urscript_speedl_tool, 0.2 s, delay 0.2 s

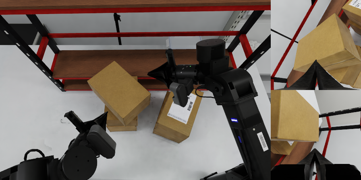R 38 439 277, -87 40 28, -31 -90 31, 0. L -105 455 142, 31 41 86, 50 70 -52, 0. Camera 795, -3 89 45, 100 3 0

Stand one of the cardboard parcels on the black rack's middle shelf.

speedl(in_tool([-0.020, -0.073, 0.039, 0.18, -0.01, 0.08]), a=5) # right
rq_move(255) # right
speedl(in_tool([-0.043, 0.052, 0.036, 0.17, -0.01, 0.27]), a=5) # left
rq_move(255) # left
